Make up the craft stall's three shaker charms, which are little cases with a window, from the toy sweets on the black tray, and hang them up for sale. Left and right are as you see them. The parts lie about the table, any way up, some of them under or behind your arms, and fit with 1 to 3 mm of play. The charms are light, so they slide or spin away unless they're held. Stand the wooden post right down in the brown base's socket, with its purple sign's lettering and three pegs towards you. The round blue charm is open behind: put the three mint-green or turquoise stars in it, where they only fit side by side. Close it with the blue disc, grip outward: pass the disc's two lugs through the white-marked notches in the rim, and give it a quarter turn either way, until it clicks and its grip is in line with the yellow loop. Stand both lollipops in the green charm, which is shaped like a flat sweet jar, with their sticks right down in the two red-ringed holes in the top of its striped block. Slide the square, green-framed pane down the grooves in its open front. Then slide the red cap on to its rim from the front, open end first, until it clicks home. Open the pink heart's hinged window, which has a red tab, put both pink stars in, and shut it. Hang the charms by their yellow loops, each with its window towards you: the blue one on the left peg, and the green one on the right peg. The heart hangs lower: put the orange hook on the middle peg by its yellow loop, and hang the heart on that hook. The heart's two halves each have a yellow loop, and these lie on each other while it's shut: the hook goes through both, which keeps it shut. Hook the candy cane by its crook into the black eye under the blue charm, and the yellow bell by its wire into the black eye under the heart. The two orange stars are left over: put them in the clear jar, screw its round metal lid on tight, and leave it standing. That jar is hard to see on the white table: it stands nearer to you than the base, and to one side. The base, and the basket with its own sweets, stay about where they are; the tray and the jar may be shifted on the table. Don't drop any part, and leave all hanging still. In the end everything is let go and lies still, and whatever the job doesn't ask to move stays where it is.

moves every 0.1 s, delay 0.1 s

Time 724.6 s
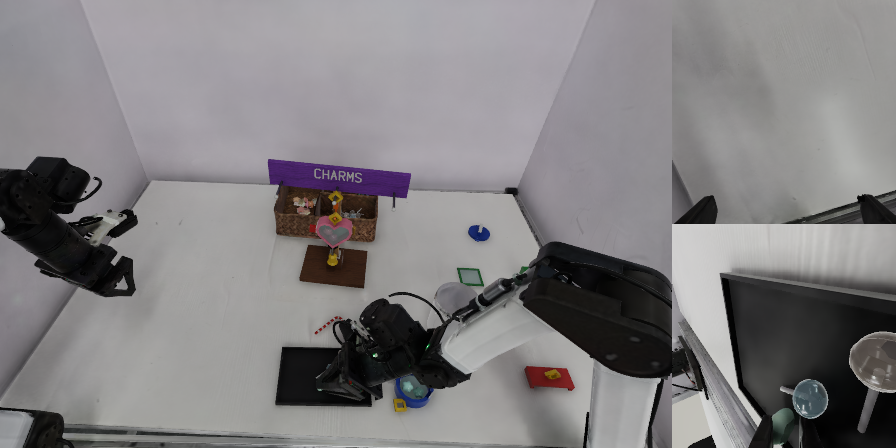C542 R498670331422562499562578500013 L407631355509597525594500466084

R501502499
R502502499
R501502499
R501502499
R501502499
R501502499
R501502499
R501502499
R501502499
R502502500
R502502500
R502502500
R500500498499500499514
R498499496499500499508
R500498498499500499510
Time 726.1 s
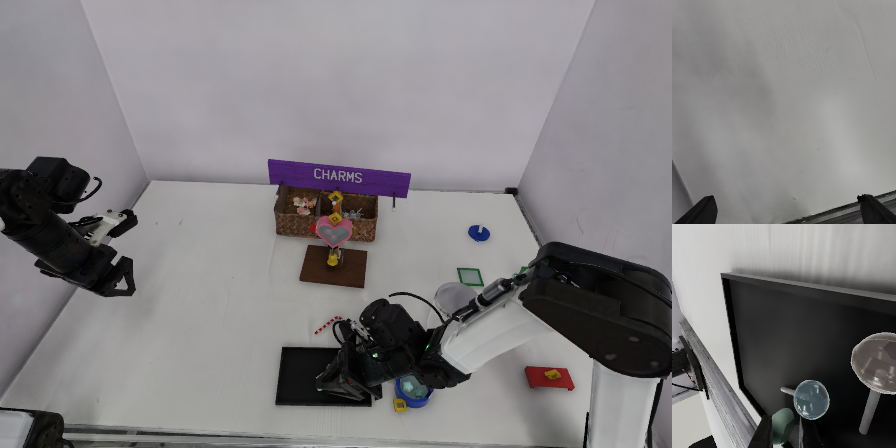C542 R497669331420560499560580501023 L407631355509597525594500466084

R504501501499501497500
R507500501
R510500501
R512500499
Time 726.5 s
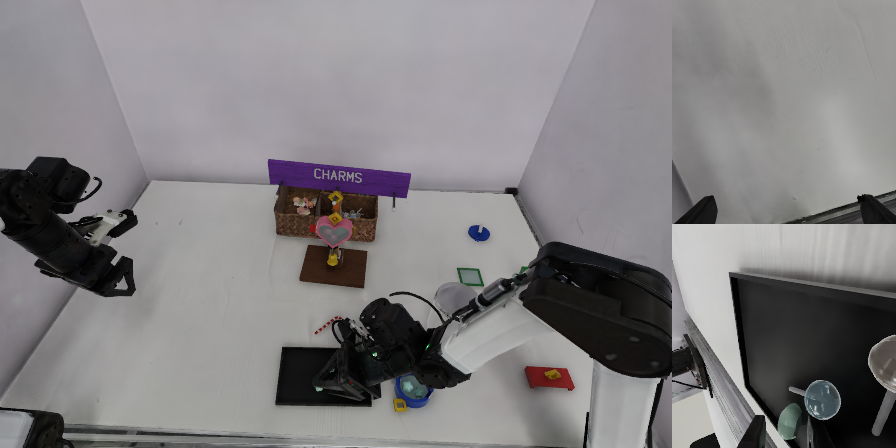C542 R497669331420561499561580500023 L407631355509597525594500466084

R514500499499501497500
R516499500
R515498500
R513492501
